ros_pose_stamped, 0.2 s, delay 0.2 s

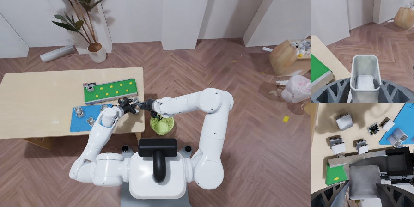R 447 104 202, 43 63 -65, -47 77 44, 37. L 483 155 148, 69 -53 -50, -61 -79 1, 30. Camera -83 3 1227, 46 1 -89, 0 -100 -1
right_pose: {position: {x: 0.4474, y: 0.1042, z: 0.2015}, orientation: {x: -0.163, y: 0.893, z: 0.298, w: 0.295}}
right_gripper: {position: 0.0371}
left_pose: {position: {x: 0.4826, y: 0.1551, z: 0.1483}, orientation: {x: 0.820, y: -0.276, z: 0.474, w: 0.163}}
left_gripper: {position: 0.0298}

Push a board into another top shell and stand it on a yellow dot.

right_pose: {position: {x: 0.4694, y: 0.1035, z: 0.2255}, orientation: {x: -0.402, y: 0.808, z: 0.207, w: 0.377}}
right_gripper: {position: 0.0303}
left_pose: {position: {x: 0.4836, y: 0.1486, z: 0.1493}, orientation: {x: 0.820, y: -0.277, z: 0.474, w: 0.163}}
left_gripper: {position: 0.0234}
